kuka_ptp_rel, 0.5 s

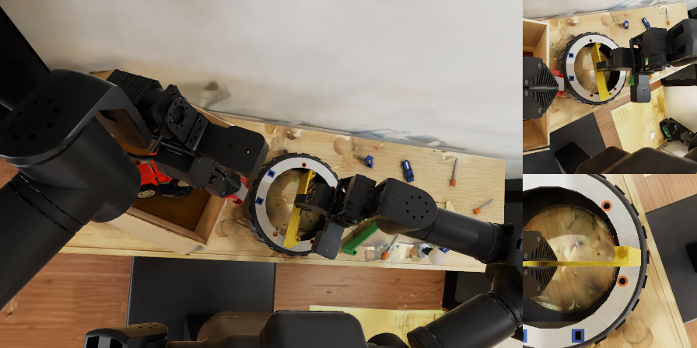R joints -112 -60 119 -135 -5 4 76, 299 -143 111, -5 2 -100, 33 94 0, 5. L joints 6 137 29 -111 85 10 -77, 314 113 419, -20 -54 -82, -94 34 0, 0. Camera 277 230 1019, 9 -27 -96, 8 -96 28

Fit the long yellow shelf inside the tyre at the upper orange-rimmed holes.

R: PTP_REL {A1 2.00, A2 0.20, A3 -0.08, A4 1.50, A5 4.23, A6 -0.23, A7 -0.52}
R: GRIP(0.0)
